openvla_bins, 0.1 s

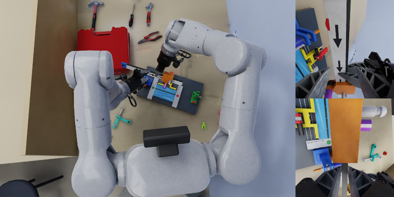R 45 -122 958, -34 60 72, -30 66 -69, 8. L 7 -114 943, 69 -44 57, 15 -69 -71, 41. Camera 1057, 0 -30 -95

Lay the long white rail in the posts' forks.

128 128 128 128 128 128 0 121 134 121 128 128 128 131
